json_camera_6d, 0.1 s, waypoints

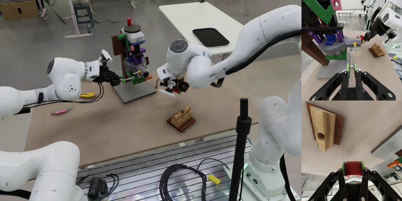R 128 -55 1140, 5 45 89, -90 -37 24, 55. L -142 -103 1089, 75 11 65, 49 58 -66, 19. Camera 834, 0 -75 -66
{"right": {"position": [0.128, -0.055, 1.140], "rotation": [-0.439, 0.811, -0.387, -0.897, -0.371, 0.241], "gripper": 0.055}, "left": {"position": [-0.142, -0.103, 1.089], "rotation": [0.444, -0.810, -0.382, 0.485, 0.576, -0.658], "gripper": 0.019}}

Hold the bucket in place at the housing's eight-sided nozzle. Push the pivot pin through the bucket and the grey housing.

{"right": {"position": [0.108, -0.046, 1.126], "rotation": [-0.230, 0.888, -0.399, -0.973, -0.219, 0.073], "gripper": 0.015}, "left": {"position": [-0.142, -0.103, 1.088], "rotation": [0.444, -0.810, -0.383, 0.484, 0.576, -0.658], "gripper": 0.000}}
